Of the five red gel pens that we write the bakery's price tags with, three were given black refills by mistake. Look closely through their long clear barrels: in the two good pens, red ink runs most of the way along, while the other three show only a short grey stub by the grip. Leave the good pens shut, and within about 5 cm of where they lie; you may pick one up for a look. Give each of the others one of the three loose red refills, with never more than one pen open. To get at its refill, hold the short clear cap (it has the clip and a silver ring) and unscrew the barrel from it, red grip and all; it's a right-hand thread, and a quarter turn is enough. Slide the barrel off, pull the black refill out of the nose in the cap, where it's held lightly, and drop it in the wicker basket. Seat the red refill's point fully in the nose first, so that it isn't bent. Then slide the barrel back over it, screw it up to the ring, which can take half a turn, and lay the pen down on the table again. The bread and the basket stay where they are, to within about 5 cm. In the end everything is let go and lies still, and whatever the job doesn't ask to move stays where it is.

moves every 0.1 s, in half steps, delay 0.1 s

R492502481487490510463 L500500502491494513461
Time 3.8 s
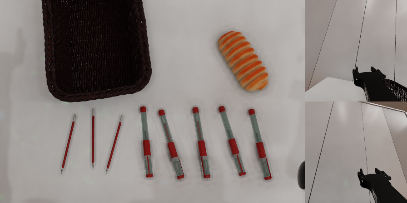C573 R580650349518467593598499481063e565636237 L409667341497482598599484500062e419641225

R482502464474482519463 L501498506485490528461
R473504429453470532475e601492301 L504498504473486543473
R460506404436458540493e597462295 L505502505464482555492
R444510388424450541500e568450309 L520500500460492557500e533504442
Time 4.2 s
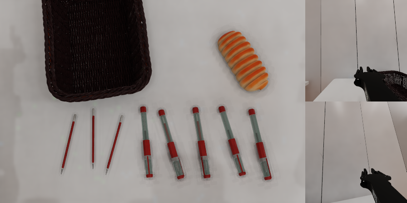C573 R578651345511485598599509490027e575637218 L410667343492495600599511508024e421642216

R445504406443460527500e538460365 L518502496475498531500e508500469
R440504402442460521500e509472404 L524502495473502529500
R464506436461474513500 L512508497479502525500
R474520437455476507500 L538500494477514529500
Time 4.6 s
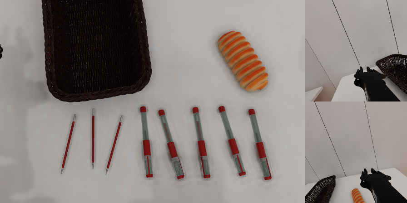C573 R569653329486522596596527507026e584631197 L414667343490514599591541504024e426643209

R462536418437466509500 L557516487463526545500
R459546404429462496500 L576508481464542551500
R456558402426464489500 L582508476467550548500
R460574404429468476500 L583506468473556547500e398468526
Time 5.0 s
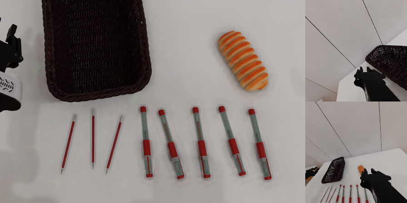C573 R561662312466561571592537513026e597621202 L427670340504535594573563473024e419641209

R463586408430470470500 L589504465479562545500e396456542
R466598413437476463500 L590504457484566538500
R469602425447480458500 L585502454490570537500
R470606431457484459500 L577502449496570535500
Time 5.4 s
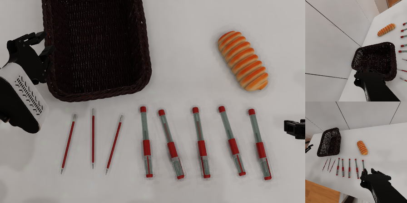C573 R554681292474593527596524513026e604613226 L446672331531553579532573439024e398630218

R471604439463488460500 L574498445500572530500
R475582455472490469500 L567498440503572528500
R478558470482492480500 L560496443507570527500
R490528487493498489500 L552498442506564519500
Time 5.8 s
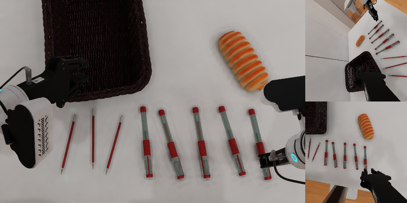C573 R549700281497600502599503516026e592618244 L463673318556562556481574436024e382609234

R495508495 L527492471505540511500e500414564
L523492471507542511500e505474528
L523496475505532507500
L534500450503542506500
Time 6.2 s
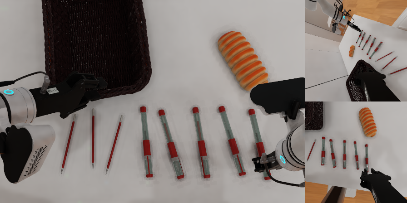C573 R548702280500600500599500517026e589620246 L470672309565566538453574452024e381595245

L542502431511566511500
L543504420507568509500
L539502425509564509500
L530500444509550505500
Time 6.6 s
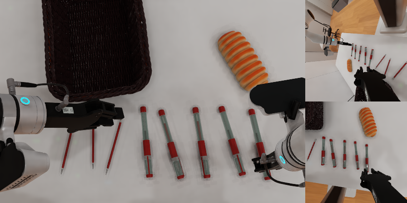C573 R548702280500600500599500517026e589620246 L477673296571569513433572483024e384599248

L521500459504536504500
L512500480502518502500
L507500495
hold
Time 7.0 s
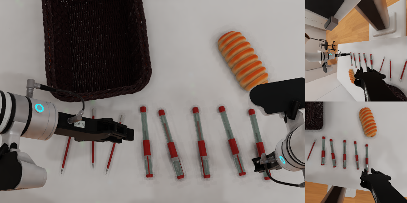C573 R548702280500600500599500517026e589620246 L481673289571571500429571500024e387600252

hold
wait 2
R506520497
R509542493
R509550491
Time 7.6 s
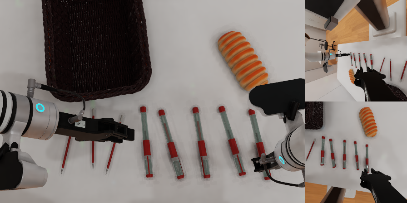C573 R549705280500600501598500517026e588620246 L481673289571571500429571500024e387600252

R502546496
R500528498500500502494
R500514498498500502494
R502508500500500500477
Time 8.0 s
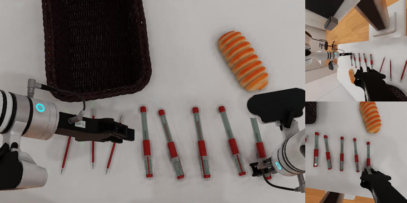C573 R549712279500600500598500518023e588623243 L481673289571571500429571500024e387600252

R500504500500500500480
R498502500500500500488
R498502500500502500488
R500502500500502500488
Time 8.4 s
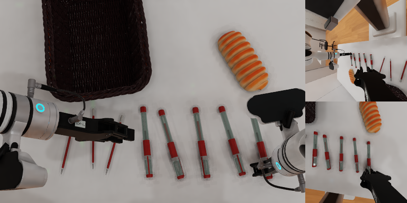C573 R550713279500600500598500518013e587623243 L481673289571571500429571500024e387600252

hold
R500500500
R492470499498500504490 L502500500500500496500
R486440498499500508490 L506502499499500492500
R451416496500504530490 L512504499498498486500
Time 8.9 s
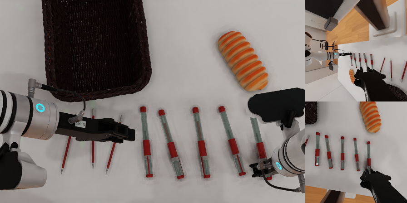C573 R548709278498600499599502517013e588622243 L482673289572569499431572501024e387602251

R420406487498506549490 L516506500500498480500
R397422480495510563490 L520508500499498474500
R380440476492510571490 L522510499496498470500
R376452474491514576490 L524508497495498472500
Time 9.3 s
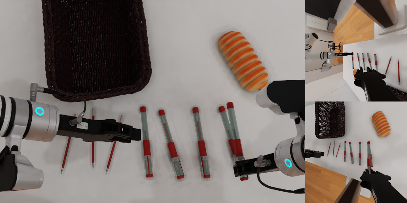C573 R530692276462592498591538514013e593622236 L485674289581558500442581502024e389610248

R372454477491514578490 L522508497497498474500
R376458476491514576490 L518506498497498478500
R379458478491514574490e449546444 L514506498496498480500
R408466485490512556490e453536463 L512502501498498484500
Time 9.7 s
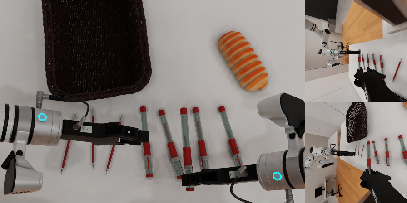C573 R504683271419559498559581506013e588630223 L489676289590544499456590501024e394619244

R434476488491510539490 L510502501499498488500
R465486496496504521490 L506500501
R490496497497502506490
hold
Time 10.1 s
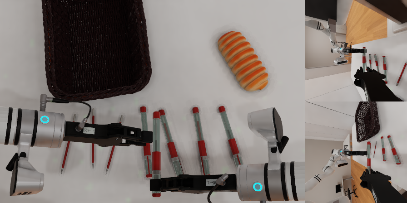C573 R492679269408539500539592500014e581635218 L490677288592538499462592500024e397623244

hold
hold
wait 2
L510506501
L520512502
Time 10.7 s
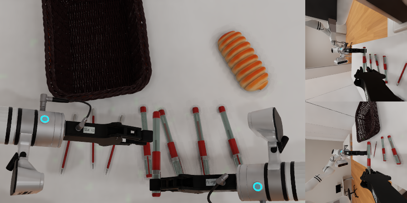C573 R492679269408539501539592499014e581635218 L491676289593538499462593500024e398623244

L524514501
L525512503
L514508502500500502477
L506502501500500502477
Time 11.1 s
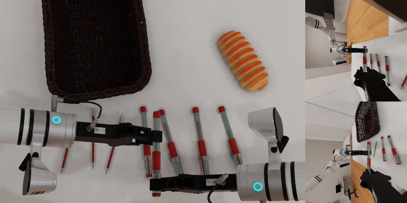C573 R492679269408539501539592499014e581635218 L495679289593538500462593500018e400625245

L500500500500500500488
L500500500500500500489
L500500500500500500489
L500500500502500500489
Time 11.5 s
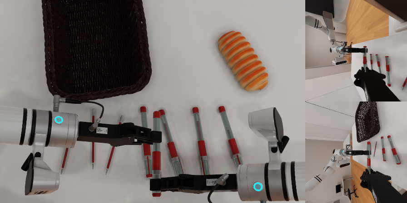C573 R493679269408539501539592499014e581635218 L495679289593538500462593500012e400625245

R500500500501500494490 L500502500501500508490
R500500500501500488490 L500502500500500514490
R498500500501498476490 L498500500503502526490
R498502500502498466490 L498502502502502536490
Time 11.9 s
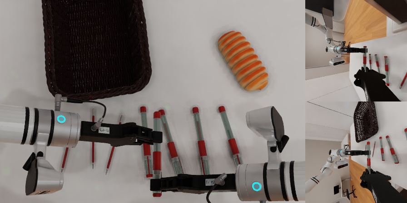C573 R493679269410543501543590499014e582635218 L495679289591542500458591499012e399623245

R500500504505498461490 L498498504505504540490
R500498504505496459490 L498496504507504539490
R500498504505496459490 L498496504507504539490
R498498502507494459490 L498496504507506541490
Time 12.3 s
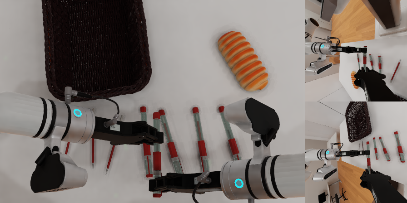C573 R493680268427568500568573496014e585631228 L495680289574568500432574496012e396607257

R498500502507494459490 L498496504507506541490
R498498504505496459490 L499496506507508541490e564432565
R498498504504496461490 L498496504505508540490e573448554
R498500502504494463490 L500500502502506538490
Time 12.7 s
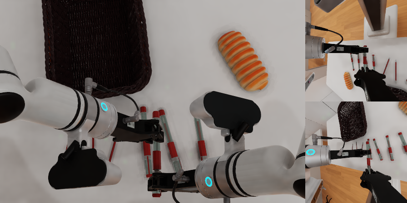C573 R493680268450586500586550497014e578628245 L494680290551586500414551498012e405592271

R498500502503494471490 L500502502504504530490
R498500502502496480490e459474547 L500500502503504522490
R498498500501498492490e483484526 L500500500501504510490
hold
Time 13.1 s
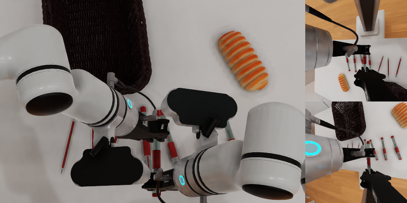C573 R494680269466594500594534499014e569623257 L494680290534594500406534500012e417586277

hold
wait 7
L499502510
L498502520
R498500500500500502490 L499500544
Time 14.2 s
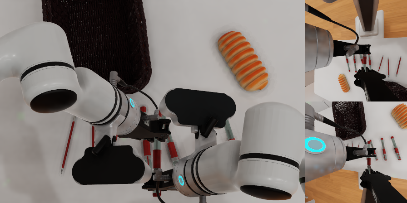C573 R494680269467594500594533499014e569623257 L495680291534594499406534501012e418586277

R498500498501500506490 L500498564
R502502500499502512490 L503496574
R504502502500502518490 L505496576
R506502501499502524490 L506496572
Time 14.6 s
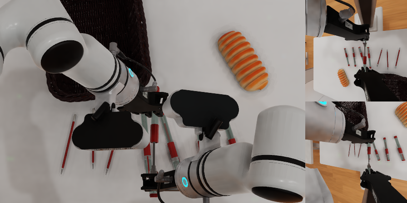C573 R492680268459591500591541501014e572624253 L494681304533594500406533502012e422588278

R506504501498502530490 L508496566
R506504501498504532490 L486498538498496502490
R508506501498506530490 L463498512499496506490
R508506501497506525490 L423496481500500514490
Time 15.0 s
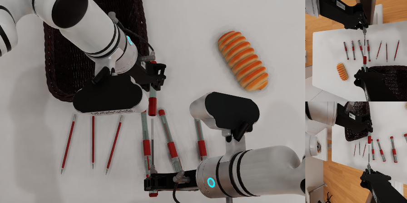C573 R492679269440580500580560502014e583628240 L492681314532595500405532501012e426589279

R508506501496504519490 L391496463500500518490
R506506499497502512490 L375498450500500520490
R508506499497502508490 L373498448502498520490e412478470
R506506499 L375498446502498520490e417480465
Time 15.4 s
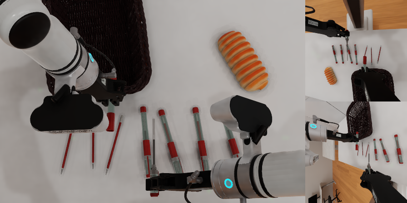C573 R492679269430571500571570501014e587629231 L471681305519598499402519501012e414584276

R506506501 L375502446500500520490
R504504500 L383526449500500518490
R504506500 L392548452500498516490
R504506500 L423584461499498512490
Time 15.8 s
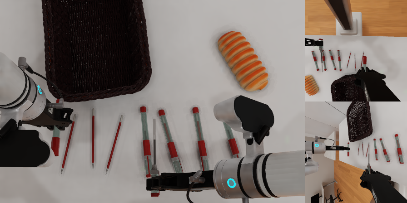C573 R492679269429570500570571500014e587629230 L446685295505600500400505501012e401582270

R504504500 L449608476501498508490
L482608484
L499596492
L508564497
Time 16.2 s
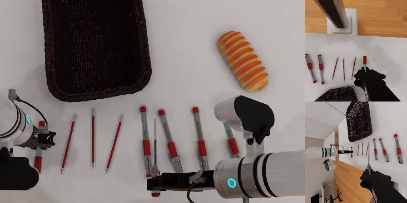C573 R493679269429570500570571500014e587629230 L436705291499600501400499501012e399591267

L505538495
L504518502500500498514
L504508500500500498512
L504500500500498498510
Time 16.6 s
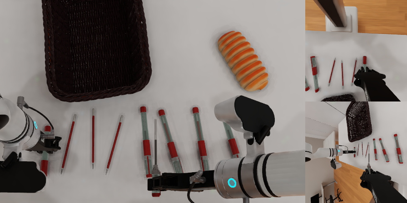C573 R493680269429570500570571500014e587629230 L437712290500600500400500501017e401597267

hold
hold
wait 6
L500472502
L500444502
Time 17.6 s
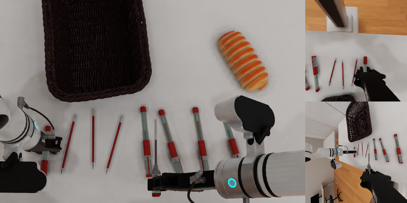C573 R493680269429570500570571500014e587629230 L437711290501600500400501500023e400596267

L499404506
L499378506
L521370508503502490500
L543376505502502480500
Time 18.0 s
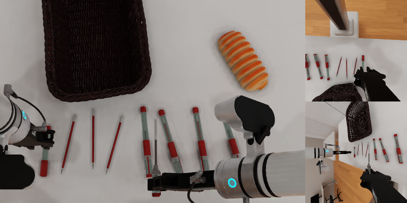C573 R493680269429570500570571500014e587629230 L439692290503600499400503500023e396585266

L575406501502500466500
L603432500501500454500
L620464494499498444500
L626484495499496442500
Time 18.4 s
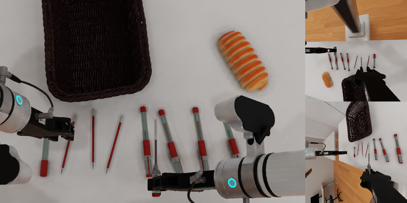C573 R493680269429570500570571500014e587629230 L457674290531595500405531502023e391579261

L630502491497498444500
L634508492497498444500
L616524492497498458500e523610489
L596536491495498472500e536596496
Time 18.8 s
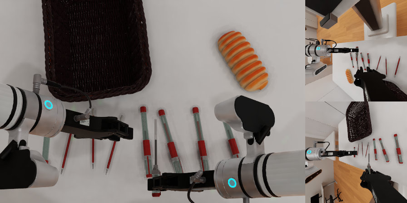C573 R493680269429570500570571500014e587629230 L483673289564577501423564501023e389594257

L570534494498500486500
L546532497
L522518497
L510504499
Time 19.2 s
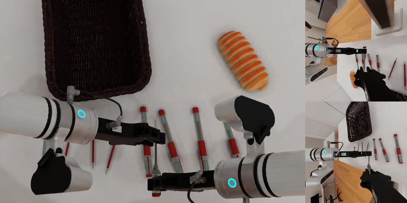C573 R493680269429570500570571500014e587629230 L495680289571571500429571500023e395606257

hold
hold
hold
L500500498496500500477
L498500498494496501477
